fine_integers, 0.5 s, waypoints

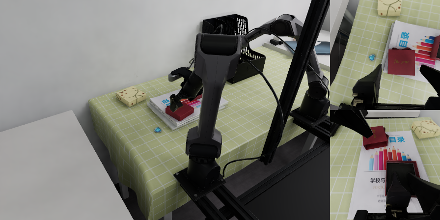R 362 15 53, 0 71 -70, 100 -1 -1, 31. L 264 175 95, 42 12 -90, 23 -97 -3, 99. Camera -362 667 631, 68 -45 -58, -55 -83 0
36176,1549,5254,-17647,-17414,-7363,3084,26441,17506,9546,-29712,-3316,-6718,9949

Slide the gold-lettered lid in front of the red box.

36045,1322,4700,-17836,-17420,-7115,3037,26838,16833,9688,-29776,-3032,-7098,9980
